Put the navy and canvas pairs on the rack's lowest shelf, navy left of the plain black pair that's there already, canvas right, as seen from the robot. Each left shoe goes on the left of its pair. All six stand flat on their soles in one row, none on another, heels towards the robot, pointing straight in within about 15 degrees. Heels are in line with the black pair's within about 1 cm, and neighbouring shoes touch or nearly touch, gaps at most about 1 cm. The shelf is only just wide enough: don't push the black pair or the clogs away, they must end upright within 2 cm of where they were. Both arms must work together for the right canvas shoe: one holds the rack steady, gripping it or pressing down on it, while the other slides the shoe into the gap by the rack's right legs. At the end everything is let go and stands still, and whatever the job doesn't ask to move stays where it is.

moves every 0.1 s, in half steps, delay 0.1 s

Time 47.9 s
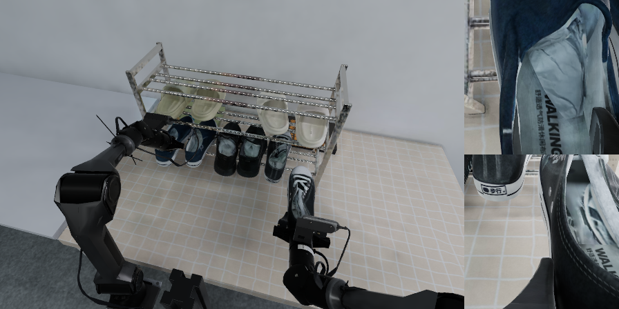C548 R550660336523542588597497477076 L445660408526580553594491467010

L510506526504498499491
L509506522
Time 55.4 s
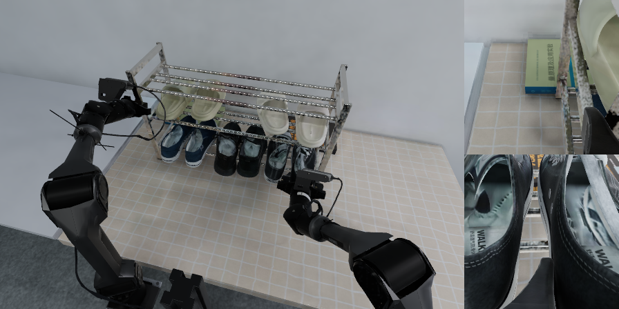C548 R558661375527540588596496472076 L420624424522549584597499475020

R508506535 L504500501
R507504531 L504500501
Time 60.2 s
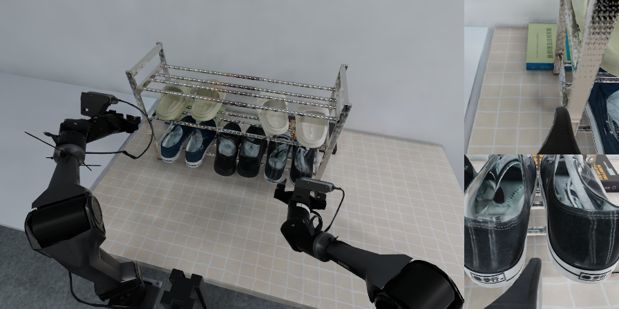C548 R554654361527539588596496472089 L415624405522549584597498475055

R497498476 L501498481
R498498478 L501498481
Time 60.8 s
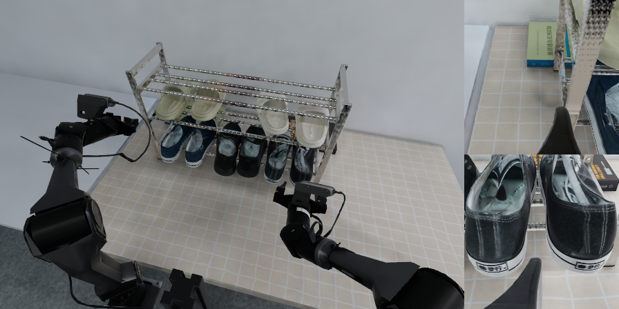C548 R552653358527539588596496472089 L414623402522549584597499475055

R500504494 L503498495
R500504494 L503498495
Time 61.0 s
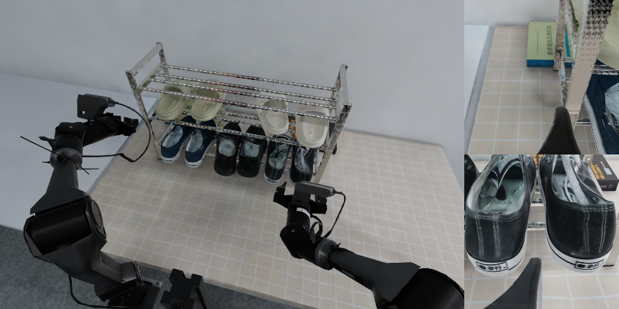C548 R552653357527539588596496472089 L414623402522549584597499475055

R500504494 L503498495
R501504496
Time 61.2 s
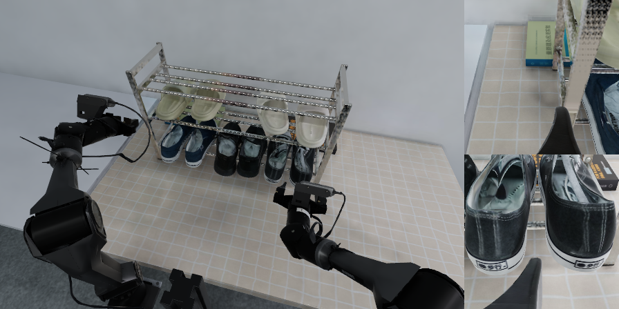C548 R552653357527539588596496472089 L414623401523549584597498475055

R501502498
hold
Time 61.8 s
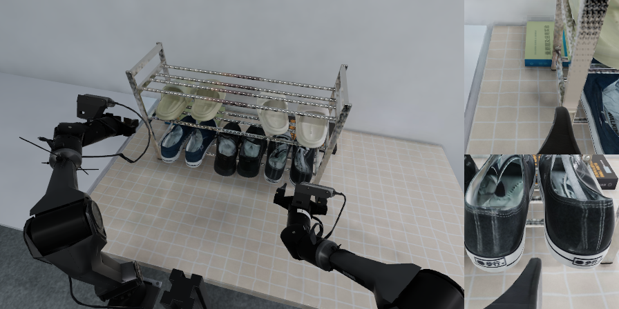C548 R553653357527539588596496472089 L414623401523549584597498474055

hold
hold
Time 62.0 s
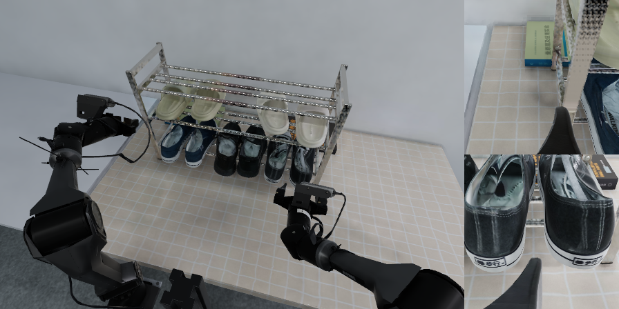C548 R553653357527539588596496472089 L414623401523549584597498474055

hold
hold
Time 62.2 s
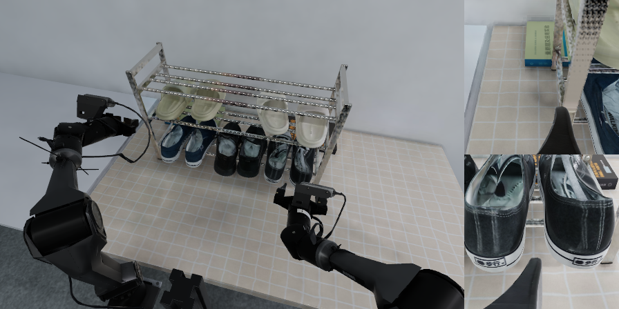C548 R553653357527539588596496472089 L414623401523549584597498474055

hold
hold
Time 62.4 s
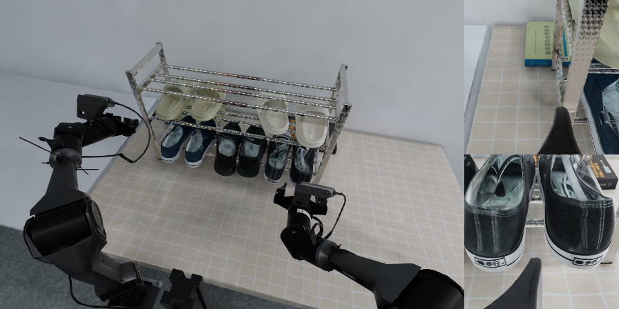C548 R553653357527539588596496472089 L414623401523549584597498474055

hold
hold
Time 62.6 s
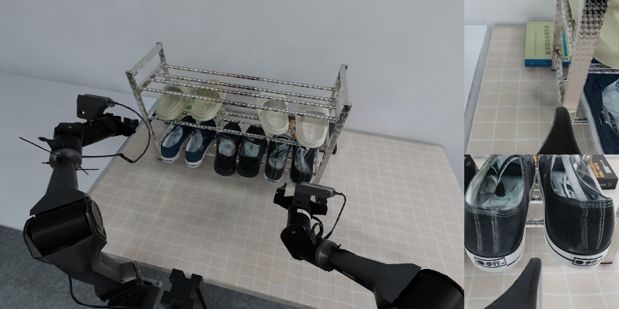C548 R553653357527539588596496472089 L414623401523549584597498474055

done
